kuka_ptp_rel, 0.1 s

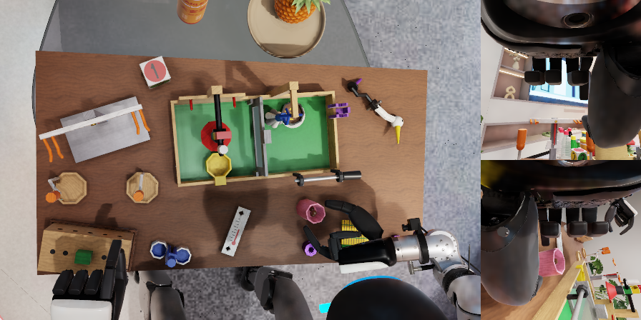R joints -62 -80 96 39 -101 65 -78, 161 -135 194, 55 66 -51, 76 -65 -2, 56, tips -30 -62 208, -30 -135 218, -11 -72 124, 12 -75 124, 33 -86 130. L joints 12 20 22 10 71 -37 80, 141 257 346, 83 -25 -49, 51 1 86, 30, tips 3 80 199, 4 127 207, 10 76 122, 32 81 120, 54 87 122. Camera 314 189 1016, -4 -18 -98, 3 -98 18

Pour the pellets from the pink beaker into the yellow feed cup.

R: PTP_REL {A1 -0.05, A2 0.27, A3 -0.01, A4 0.28, A5 -0.01, A6 -0.10, A7 -0.04}
R: GRIP(63.9)
